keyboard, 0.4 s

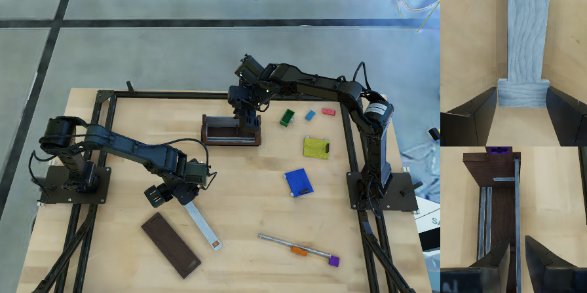R 55 902 533, -48 88 1, 2 0 100, 14. L -140 985 300, 1 100 0, -80 0 -59, 43. Camera 1023, 0 91 42, 100 0 0

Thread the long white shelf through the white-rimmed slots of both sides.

R> x1 L> a36 f6 w74 q6 x13
